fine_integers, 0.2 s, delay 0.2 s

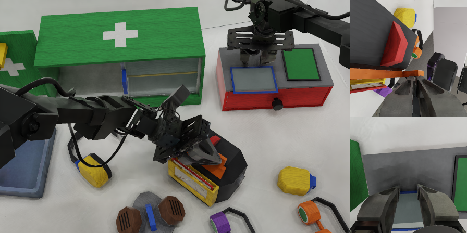R 522 -183 105, 19 -1 -98, -9 -100 -1, 29. L 228 -43 161, -22 -80 -56, -16 -54 83, 0. Camera -104 59 826, 55 -4 -83, -7 -100 0
52154,-18256,10526,31221,-1489,3007,2937,22805,-4300,16055,21461,-2973,-1489,0

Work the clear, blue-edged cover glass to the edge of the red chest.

50980,-18102,10372,31243,-1500,2789,2894,22820,-4316,16028,21494,-2960,-1491,0
